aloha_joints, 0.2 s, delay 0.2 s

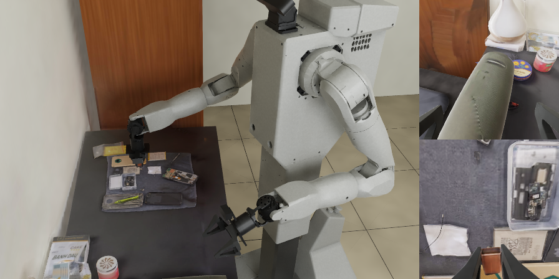R joints 0 -40 8 84 46 -19 79, 468 -468 66, 0 1 -100, 95 -30 0, 19. L joints -32 4 3 -126 4 26 1, 439 246 245, 92 -1 -38, -2 -100 -1, 89. Torso joints -167. Base. Camera 847 1132 1306, -34 -75 -56, -91 41 0
[-0.557, 0.069, 0.048, -2.192, 0.062, 0.456, 0.019, 0.99, 0.001, -0.700, 0.139, 1.458, 0.802, -0.333, 1.381, 0.21, -0.167, 0.000, 0.000, 0.000]

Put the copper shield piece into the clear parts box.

[-0.557, 0.069, 0.048, -2.192, 0.062, 0.456, 0.019, 0.99, -0.108, -0.676, 0.225, 1.413, 0.823, -0.345, 1.399, 0.16, -0.167, 0.000, 0.000, 0.000]
